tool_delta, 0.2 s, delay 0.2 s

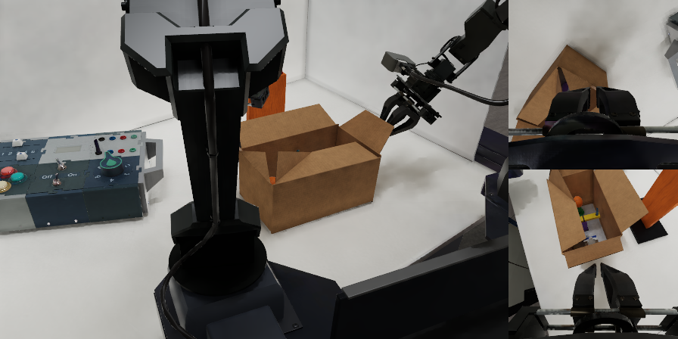R 274 459 829, -62 78 -9, -14 0 99, 5. L -43 356 651, 13 95 27, -91 1 41, 5. Camera 586, 0 56 83, 100 0 0

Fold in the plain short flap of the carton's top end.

R502504498498501501499 L500500500500500500499
